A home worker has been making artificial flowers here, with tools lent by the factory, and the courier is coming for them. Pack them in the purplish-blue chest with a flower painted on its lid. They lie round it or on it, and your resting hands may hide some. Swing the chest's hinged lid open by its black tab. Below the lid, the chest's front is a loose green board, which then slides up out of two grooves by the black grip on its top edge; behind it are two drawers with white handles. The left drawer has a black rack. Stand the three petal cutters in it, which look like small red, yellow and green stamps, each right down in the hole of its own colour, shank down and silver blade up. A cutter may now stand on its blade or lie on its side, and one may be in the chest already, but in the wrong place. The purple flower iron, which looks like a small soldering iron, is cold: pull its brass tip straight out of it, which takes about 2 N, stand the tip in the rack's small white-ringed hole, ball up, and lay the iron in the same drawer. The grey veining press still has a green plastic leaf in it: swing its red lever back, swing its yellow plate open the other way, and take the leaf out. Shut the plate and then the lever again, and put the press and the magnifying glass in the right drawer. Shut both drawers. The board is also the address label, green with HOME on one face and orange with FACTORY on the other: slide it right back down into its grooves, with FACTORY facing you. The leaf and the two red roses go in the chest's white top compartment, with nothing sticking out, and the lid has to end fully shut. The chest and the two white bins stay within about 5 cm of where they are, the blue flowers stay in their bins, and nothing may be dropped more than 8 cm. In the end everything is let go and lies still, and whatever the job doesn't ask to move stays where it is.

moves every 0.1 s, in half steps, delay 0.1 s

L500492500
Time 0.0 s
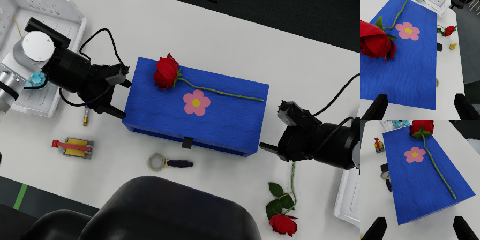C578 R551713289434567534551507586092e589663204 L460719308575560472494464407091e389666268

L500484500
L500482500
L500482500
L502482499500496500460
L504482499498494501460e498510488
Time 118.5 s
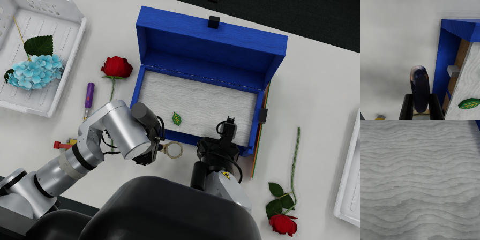C578 R525763291514574565598500479014e547690198 L476746282517598496521500598021e413688245

R498500501500500500495
R498500501500500500507
R496500489
R495500477
R492500469
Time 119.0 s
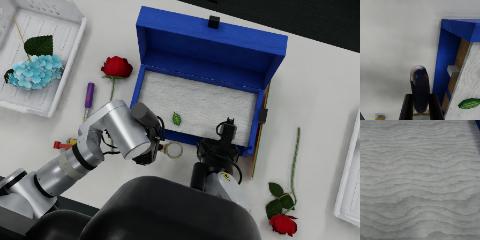C578 R525763288514574565598500479014e547690196 L476746282517598496521500598021e413688245

R492500469
R493500471e514496485
R493500471e515496487
R494500481
R494500481
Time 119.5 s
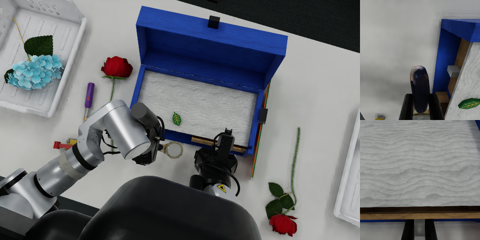C578 R523763282514574565598500479014e549689191 L476746282517598496521500598021e413688245

R494500475
R492500469
R492500469
R492500469
R492500469e510496484
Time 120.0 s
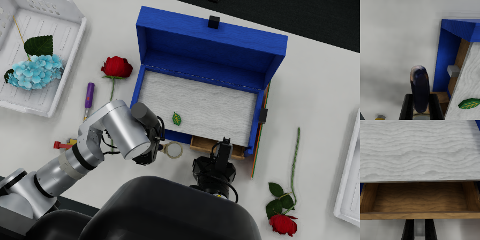C578 R522763275514574565598500479014e549689187 L476746282517598496521500598021e413688245

R494500481e510496493
R494500481
R494500475
R492500469
R492500469
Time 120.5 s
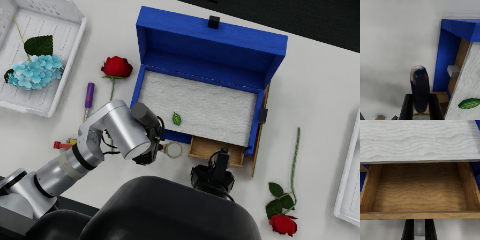C578 R520763269514574565598500479014e550688183 L476746282517598496521500598021e413688245

R492500469
R492500469
R494500481
R494500481
R493500473
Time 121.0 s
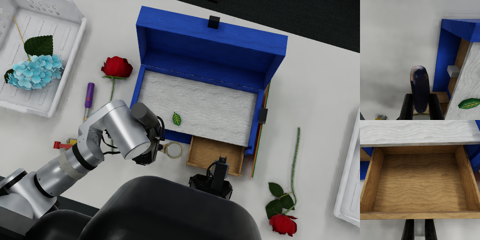C578 R519763263514574565598500479014e549687178 L476746282517598496521500598021e413688245

R492500469
R492500469
R492500469
R492500469
R494500481
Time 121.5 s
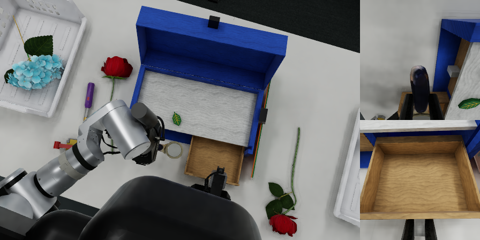C578 R518763256514574565598500479014e549685174 L476746282517598496521500598021e413688245

R497500490500500500524
R499500496500500500524
R499500498500500500514
hold
hold
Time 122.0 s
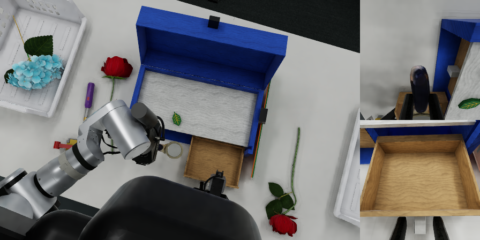C578 R517763254514574565598500479037e549685172 L476746282517598496521500598021e413688245

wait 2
R499488498
R501474496
R500470492496500501500
R500470492492500502500
R498462494480500504500
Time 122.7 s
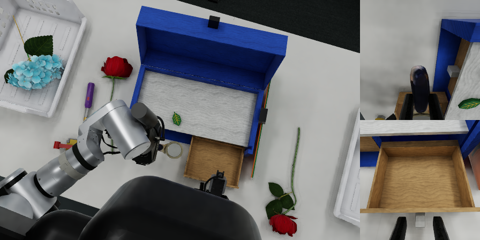C578 R517757253514576563598500479037e550684172 L476746282517598496521500598021e413688245

R501458496471500507500
R502450506469500508500
R502450508469500508500
R498468513485500505500
R498486513
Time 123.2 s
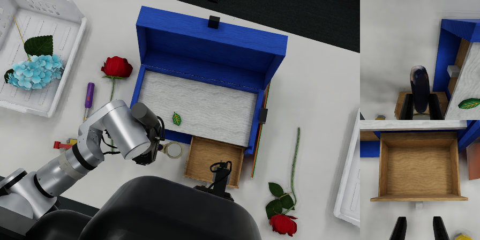C578 R517747252509590542598500479037e553685176 L476746282517598496521500598021e413688245

hold
hold
hold
R501500502499502503500e498500501
R504502501495504506500e498500501
R511504501494506508500e497500499
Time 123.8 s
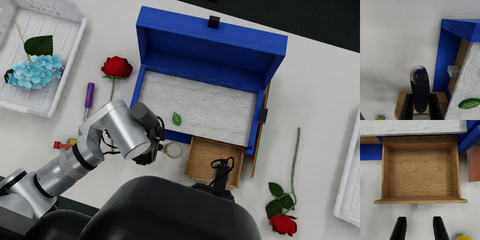C578 R517747253508591540598501478037e552686177 L476746282517598496521500598021e413688245

R515506502491508511500e495500497
R516506503488510516500e493502498
R518504505488514521500e492502496
R521500506488516523500e492500494
R521492508489516526500e491500492
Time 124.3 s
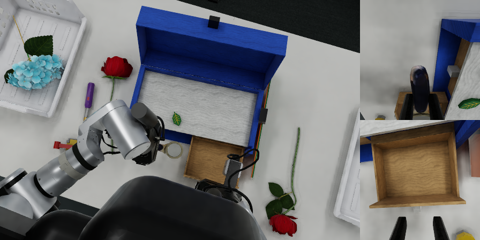C578 R521749253497595530594513469037e551686176 L476746282517598496521500598021e413688245

R522486510493516530500e493500490
R528480514498518532500e493498490
R528472516500518534500e492498488
R531462519505518534500e492498488
R534454521508518533500e491498486
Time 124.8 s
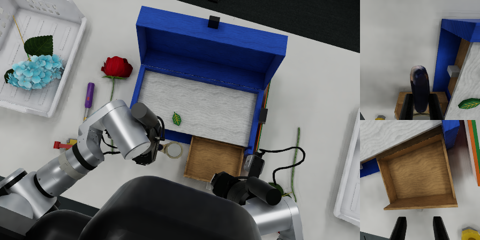C578 R527742257472591531581539457037e549685174 L476746282517598496521500598021e413688245

R540450521512518532500e491496486
R541446518515518529500e491496484
R545444517519516526500e491496484
R545442515520514523500e491496486
R543446511518514517500e494496487
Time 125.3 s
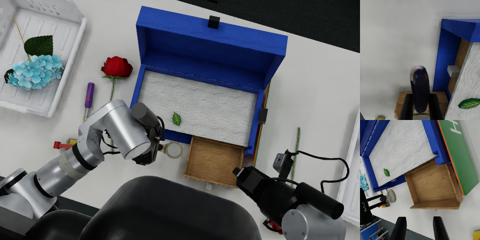C578 R537727262455575548562565456037e548685171 L476746282517598496521500598021e413688245

R540452506517512514500e494496487
R533458504516510512500e494496489
R526468502511508507500e495498491
R517482501506506505500e496498495
R506492500e497500499
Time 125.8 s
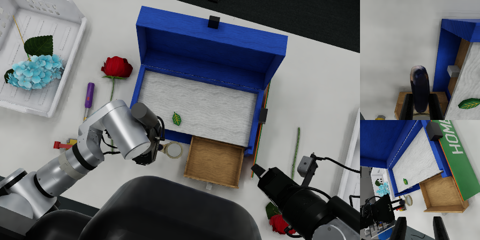C578 R544718264453565559553575460037e547684169 L476746282517598496521500598021e413688245

hold
hold
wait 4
L511500496499502498490e504500505
L545498490498504494490e514498519
L588496479496506489490e532496540
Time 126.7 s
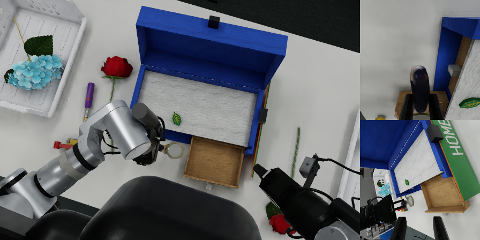C578 R544718263453565560552575459037e546684169 L479746281518598495521501598021e416687248

L617494465494510487490e545490557
L624494455491510490490e558482570
L618496450492510494490e566474576
L602504451496510499490e570466576
L575512459497506505490e569458573
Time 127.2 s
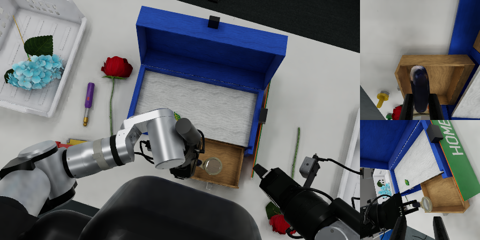C578 R544718263453565560552575459037e546684169 L508746268526596486526507596021e428683262

L550518478501500510490e567452565
L529522499504498513490e560452557
L514520512508496512490e552454544
L507516521509494510490e537464532
L502510518506498506490e525476519
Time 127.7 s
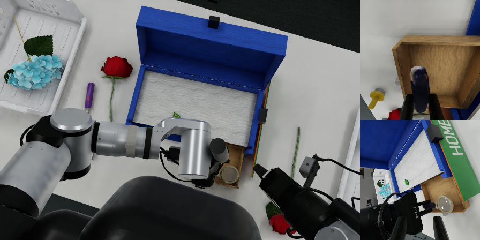C578 R544718263453565560552575459037e546684169 L516751266517598488521508597021e441673275

L501504510e511490507
L501500504
hold
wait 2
L498506501
L497510499
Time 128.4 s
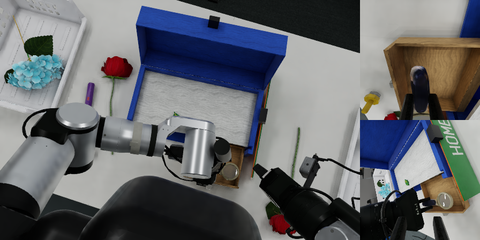C578 R544718263453565560552575459037e546684169 L516751267516598489521507597021e443671276

L498518494
L498524494
L498530494
L499530496
L499530496
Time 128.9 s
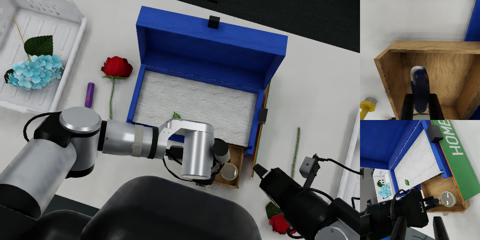C578 R544718263453565560552575459037e546684169 L516757267516598490521507597021e444673274

L499530498
L499532496
L499532496
L497526497e513498496
L497514497501500502514e509496501
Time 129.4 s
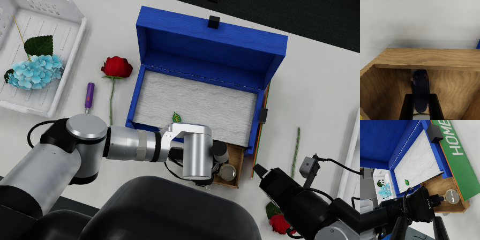C578 R544718263453565560552575459037e546684169 L516765266516598489521507597021e447674271

L501502502501500502508
L503500501500500500506
hold
hold
hold
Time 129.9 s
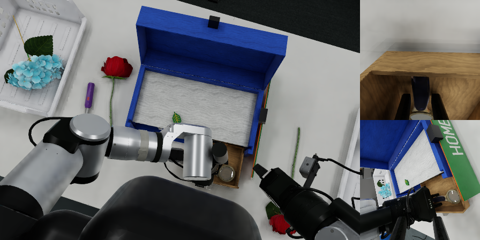C578 R544718263453565560552575459037e546684169 L516765267515598490521507597029e447673273

L500464500
L500428500
L502430506
L497448505502502499500
L487460500504506501500
L483462499507508502500
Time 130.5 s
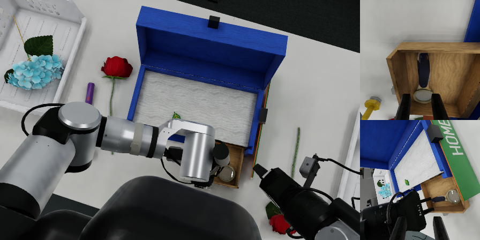C578 R544718263453565560552575459037e546684169 L514751266515598490524506597029e443669278

L463458497510518505500
L444452490515526508500
L436450489518528509500
L435448487518530509500
L436448489518530509500
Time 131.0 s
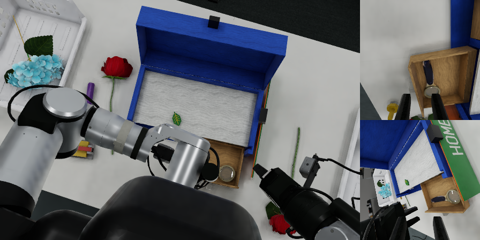C578 R544718263453565560552575459037e546684169 L501739263507600501543496590029e437664284

L438450488518528509500
L462470493510516505500
L489492497e503486510
Le504492505
hold
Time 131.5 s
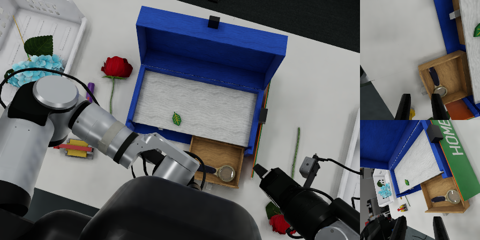C578 R544718263453565560552575459037e546684169 L494732262504600508554491583029e435660287

hold
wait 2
L495506506503504503500e500500500
L490520520510514505500e499502498
L484536535521526506500e497506497
L473548548528538510500e496510493
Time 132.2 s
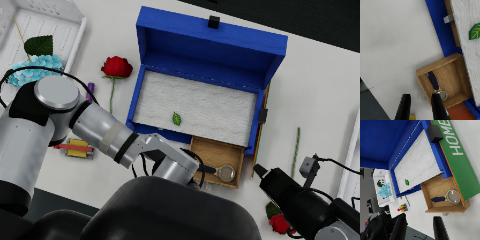C578 R544718263453565560552575459037e546684169 L492736267502599516563486576029e435660287

L465556555534550514500e493512492
L462558560537558518500e493514492
L460554561541564523500e493514490
L462546558541568525500e493514490
L466536551538566528500e491514490
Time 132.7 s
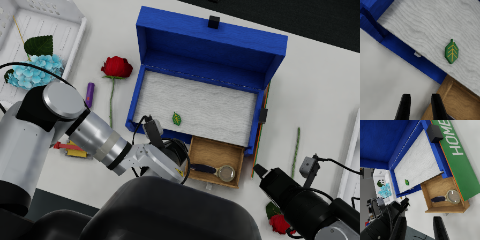C578 R544718263453565560552575459037e546684169 L483749284505587549595481524029e433663285

L471528541534560527500e493512492
L479522532531552524500e494510494
L487516519522540518500e496508493
L494508506512524511500e497504497
L497504499503510503500e499502498
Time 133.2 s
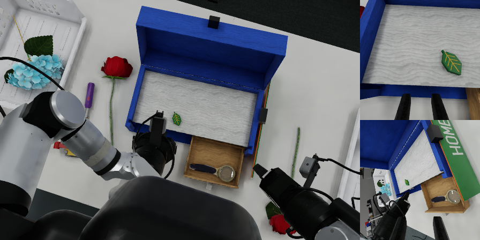C578 R544718263453565560552575459037e546684169 L478753292513574566598500480029e431666284

hold
hold
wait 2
L504508505500500500509
L506516511500500500509
L504522513500500500506e482520483
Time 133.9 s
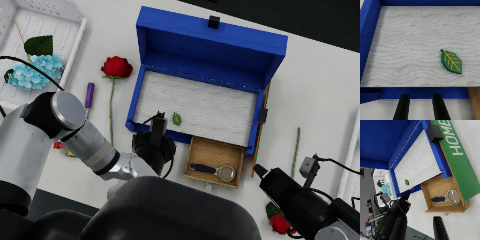C578 R544718263453565560552575459037e546684169 L479755293514574566598500479037e431666283

L504524513e474526479
L502520514
L504518518
L509518520
L510518520e482524476
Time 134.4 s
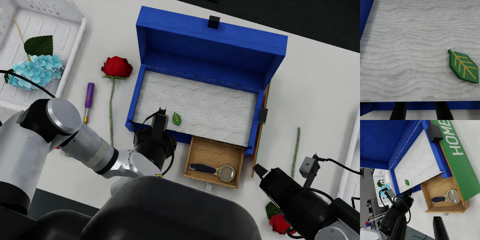C578 R544718263453565560552575459037e546684169 L479761297514574565598501478038e428670280

L510520520e479528473
L499514511
L499502504500498500495
L504498501499498498495
L504498501499498498494
